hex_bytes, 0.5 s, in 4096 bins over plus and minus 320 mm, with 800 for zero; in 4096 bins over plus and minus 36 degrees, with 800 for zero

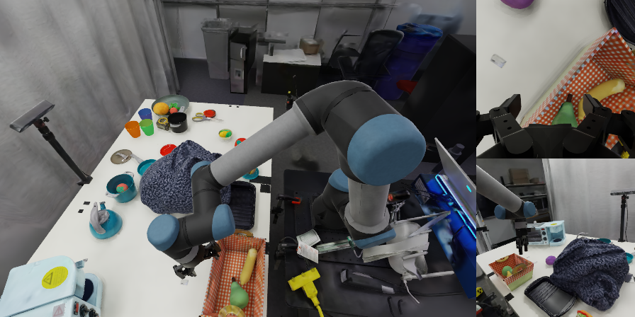R -107 776 259, 23 97 6, 82 -23 53, 77. Camera 910, 0 73 69, 100 0 0

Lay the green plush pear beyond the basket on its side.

6E28C582993072DAA0162
